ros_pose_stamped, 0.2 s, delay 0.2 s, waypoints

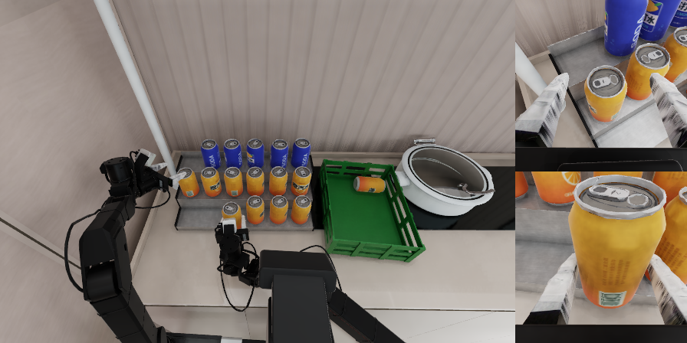R 378 165 104, 98 14 -15, 14 -99 3, 66. L 460 364 267, 84 -44 -32, -47 -89 0, 81. Camera -46 46 843, 66 4 -75, 6 -100 -1
right_pose: {position: {x: 0.3779, y: 0.1650, z: 0.1039}, orientation: {x: -0.756, y: -0.064, z: -0.651, w: 0.034}}
right_gripper: {position: 0.0659}
left_pose: {position: {x: 0.4605, y: 0.3639, z: 0.2666}, orientation: {x: 0.789, y: -0.194, z: 0.566, w: 0.140}}
left_gripper: {position: 0.0806}

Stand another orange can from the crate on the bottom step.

right_pose: {position: {x: 0.3920, y: 0.1683, z: 0.1124}, orientation: {x: -0.750, y: -0.053, z: -0.658, w: 0.041}}
right_gripper: {position: 0.0252}
left_pose: {position: {x: 0.4609, y: 0.3638, z: 0.2658}, orientation: {x: 0.789, y: -0.194, z: 0.567, w: 0.140}}
left_gripper: {position: 0.0808}
